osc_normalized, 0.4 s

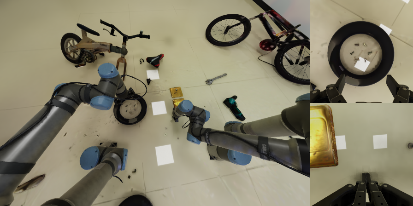R 283 -112 13, -1 0 -100, -100 -7 1, 3. L 365 276 203, 0 0 -100, 59 -80 0, 88. Camera 105 87 807, 37 -3 -93, -1 -100 3

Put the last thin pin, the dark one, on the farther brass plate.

[0.004, -0.003, 0.082, 0.000, 0.000, 0.000, 1.00, 0.000, 0.000, 0.000, 0.000, 0.000, 0.000, -1.00]
